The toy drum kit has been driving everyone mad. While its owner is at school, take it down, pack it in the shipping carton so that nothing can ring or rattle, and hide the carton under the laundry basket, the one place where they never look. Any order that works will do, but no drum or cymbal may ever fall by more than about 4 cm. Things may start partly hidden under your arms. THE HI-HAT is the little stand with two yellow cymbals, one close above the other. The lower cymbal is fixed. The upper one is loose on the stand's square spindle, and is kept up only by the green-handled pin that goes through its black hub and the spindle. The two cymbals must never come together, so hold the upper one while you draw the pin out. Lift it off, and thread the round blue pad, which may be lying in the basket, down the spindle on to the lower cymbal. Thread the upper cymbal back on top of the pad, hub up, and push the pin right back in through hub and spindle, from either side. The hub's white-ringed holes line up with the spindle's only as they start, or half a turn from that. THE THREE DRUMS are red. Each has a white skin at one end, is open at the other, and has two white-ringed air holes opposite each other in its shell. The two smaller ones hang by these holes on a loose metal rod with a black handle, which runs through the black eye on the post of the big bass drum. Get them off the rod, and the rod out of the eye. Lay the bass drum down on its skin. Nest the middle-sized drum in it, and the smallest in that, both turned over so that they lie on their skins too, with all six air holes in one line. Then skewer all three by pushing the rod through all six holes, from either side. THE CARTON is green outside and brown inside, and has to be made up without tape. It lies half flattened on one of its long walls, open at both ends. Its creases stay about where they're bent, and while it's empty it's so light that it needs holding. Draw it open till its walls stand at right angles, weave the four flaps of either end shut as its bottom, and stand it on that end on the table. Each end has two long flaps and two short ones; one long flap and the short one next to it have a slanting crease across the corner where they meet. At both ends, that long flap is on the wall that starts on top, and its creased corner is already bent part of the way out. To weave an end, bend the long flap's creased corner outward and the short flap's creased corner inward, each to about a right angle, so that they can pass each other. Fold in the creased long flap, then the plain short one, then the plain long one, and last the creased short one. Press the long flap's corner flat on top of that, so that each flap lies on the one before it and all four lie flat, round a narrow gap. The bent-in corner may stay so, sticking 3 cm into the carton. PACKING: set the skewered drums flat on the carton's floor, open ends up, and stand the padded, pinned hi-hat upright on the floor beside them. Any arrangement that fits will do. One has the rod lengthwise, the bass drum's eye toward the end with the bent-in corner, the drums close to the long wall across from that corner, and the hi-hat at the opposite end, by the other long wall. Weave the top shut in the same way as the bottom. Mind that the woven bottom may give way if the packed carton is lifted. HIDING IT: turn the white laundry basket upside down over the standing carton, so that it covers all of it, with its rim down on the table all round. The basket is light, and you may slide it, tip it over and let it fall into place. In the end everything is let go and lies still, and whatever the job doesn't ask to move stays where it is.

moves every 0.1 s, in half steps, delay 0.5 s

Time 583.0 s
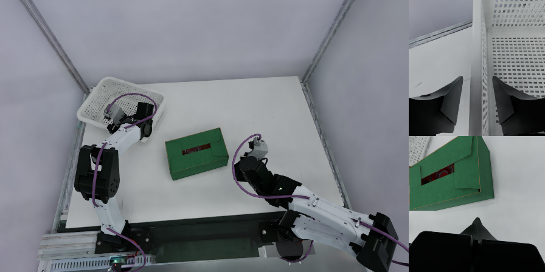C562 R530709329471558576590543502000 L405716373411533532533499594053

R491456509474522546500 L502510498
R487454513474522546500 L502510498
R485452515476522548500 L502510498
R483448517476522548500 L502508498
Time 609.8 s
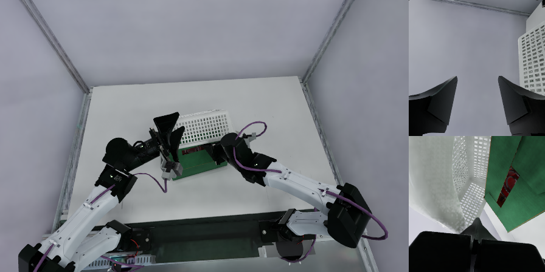C562 R502697345455556570516582445000 L484650342587489547518598491073

R510530473508500503500 L412480547489472491505
R512524475506500504500 L431480537492476493500
R515528465512500507500 L433484535492478493505
R517534455517502511500 L431488539490478493505
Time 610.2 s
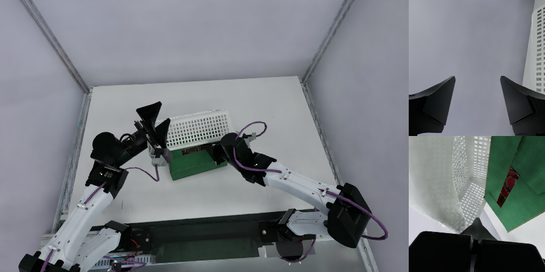C562 R502697345455556570516582445000 L473649348580489559522597487080

R515532457517500511500 L435486537492480493500
R515538457519502511500 L449488532492484495500
R513530465523504516500 L470494524492490495500
R510522471521504516500 L479494518494492498500
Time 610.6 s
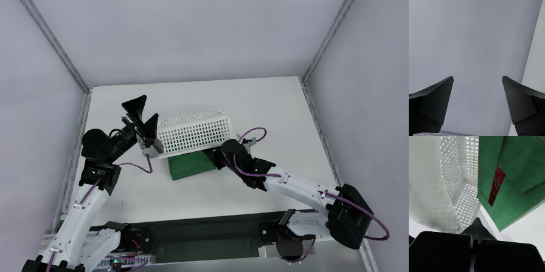C562 R503702342455556570518582446000 L462647353572489569527595487086

R513530467519502515500 L481494517496494498500
R512526473521504520500 L485494515496494498500
R510522479519504517500 L487494515496496498500
R508540475515504513500 L487494513
